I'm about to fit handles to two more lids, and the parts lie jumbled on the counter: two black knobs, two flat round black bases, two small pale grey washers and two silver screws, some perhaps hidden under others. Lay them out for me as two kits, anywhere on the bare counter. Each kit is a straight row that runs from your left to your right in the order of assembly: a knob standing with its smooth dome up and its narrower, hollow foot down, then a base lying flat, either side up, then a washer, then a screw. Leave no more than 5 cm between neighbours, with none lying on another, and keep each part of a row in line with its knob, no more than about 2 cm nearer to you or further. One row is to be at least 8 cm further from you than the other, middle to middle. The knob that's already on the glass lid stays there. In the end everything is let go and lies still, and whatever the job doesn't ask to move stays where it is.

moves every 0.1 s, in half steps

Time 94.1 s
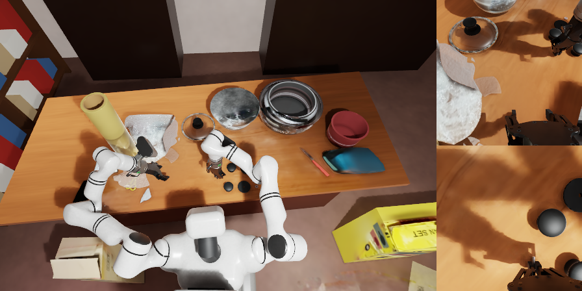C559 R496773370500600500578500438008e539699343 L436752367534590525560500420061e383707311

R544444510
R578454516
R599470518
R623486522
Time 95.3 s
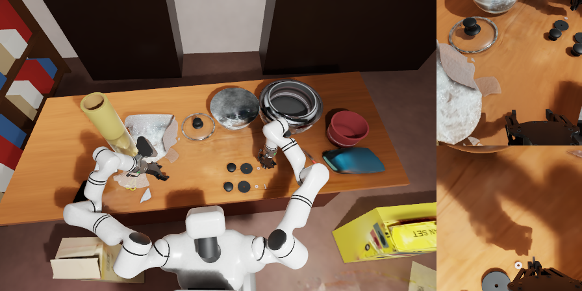C559 R555769380500600500578500438008e579698336 L436752367534590525560500420061e383707311

R521536505
R503530502
R501522498
R500510500500500500514
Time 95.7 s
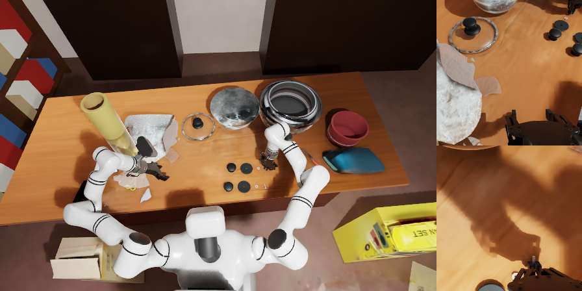C559 R556774381500600500578500438009e580701335 L436752367534590525560500420061e383707311

R500504500500500500511
R500500500500500500509
hold
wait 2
R500486500
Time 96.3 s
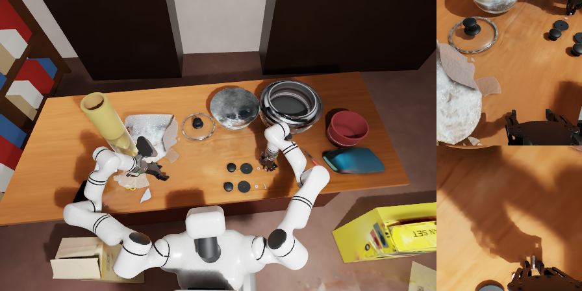C559 R556774381500600500578500438019e580700335 L436752367534590525560500420061e383707311

R500474500
R510450499
R521434497
R537428496
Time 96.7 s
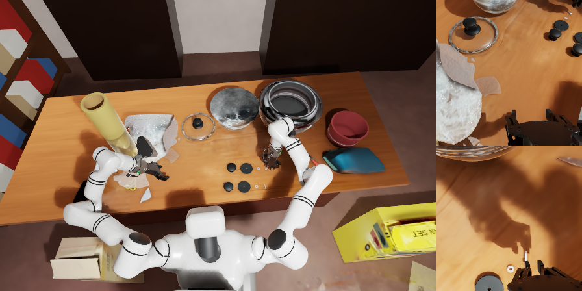C559 R559765380500600499578500438019e581696335 L436752367534590525560500420061e383707311

R542430495
R539448495501502498521
R529466496500502500521
R514484497502500501513
